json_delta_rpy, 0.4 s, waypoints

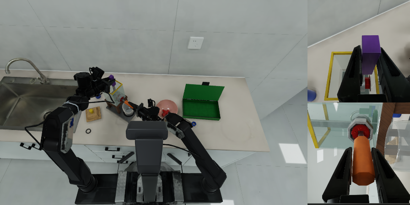R 409 125 136, 57 82 7, 4 6 -100, 22. L 462 209 313, 78 -53 -34, -56 -83 1, 18. Camera -95 -14 981, 52 -1 -85, 0 -100 1

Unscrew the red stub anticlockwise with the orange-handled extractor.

{"right": {"position": {"x": -1.8, "y": 1.6, "z": 0.0}, "rotation": {"roll": 0.0, "pitch": 0.0, "yaw": 0.5}, "grip": 0.00}, "left": {"position": {"x": -4.1, "y": -5.6, "z": 1.5}, "rotation": {"roll": 0.2, "pitch": -0.3, "yaw": 0.1}, "grip": 0.00}}
